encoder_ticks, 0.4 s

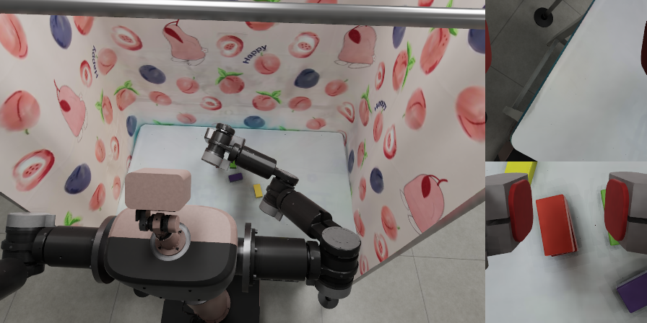R joints -36 120 -154 60 15 -94 -96, 548 -52 113, 44 9 -89, -21 -96 -20, 52. L joints 65 -103 -25 -112 -16 -79 -149, 262 479 362, 58 -5 -82, 46 -80 38, 105. Camera -209 -175 1231, 53 3 -85, 6 -100 0
1643,3419,299,2732,2219,979,951,52,2786,871,1767,776,1863,1146,349,105

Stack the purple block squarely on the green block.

1675,3285,541,2647,2444,981,1121,52,2786,871,1767,776,1863,1146,349,106
